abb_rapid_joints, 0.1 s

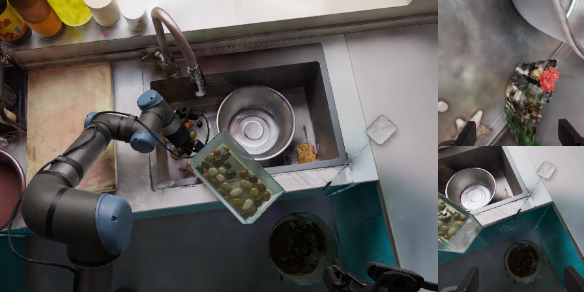R joints -73 -55 -111 -78 83 15, 377 -367 414, 48 0 -88, -1 -100 0, 88. L joints -88 -145 -80 -67 58 24, 646 53 -117, -28 -56 -78, -16 -77 61, 88. Camera 362 -83 1216, 24 5 -97, 21 -98 0
T_ROB_R: MoveAbsJ [-73.3,-54.9,-110.8,-78.1,83.2,15.2], vmax, fine, tool0;
T_ROB_R: g_MoveTo 87.6;
T_ROB_L: MoveAbsJ [-87.6,-145.2,-80.0,-67.0,58.1,23.7], vmax, fine, tool0;
T_ROB_L: g_MoveTo 87.6;

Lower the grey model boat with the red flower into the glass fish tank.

T_ROB_L: MoveAbsJ [-87.7,-145.3,-80.0,-66.9,58.0,23.6], vmax, fine, tool0;
